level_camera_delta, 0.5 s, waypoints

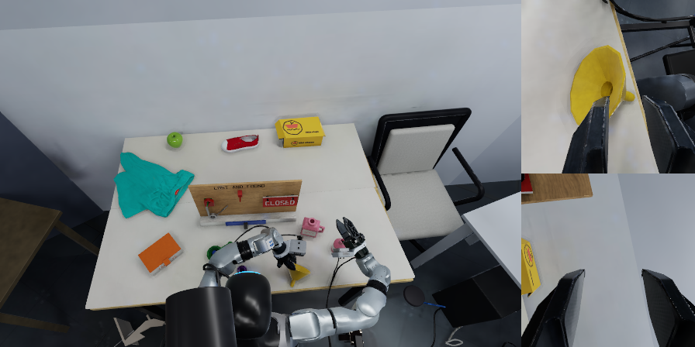R 272 934 411, -50 -35 79, 26 -93 -25, 43. L 113 1062 300, 51 80 -32, -18 -27 -95, 25. Camera 1177, -1 84 55, 100 1 0

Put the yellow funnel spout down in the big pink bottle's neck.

R500500500500500500501 L525540485499501501499
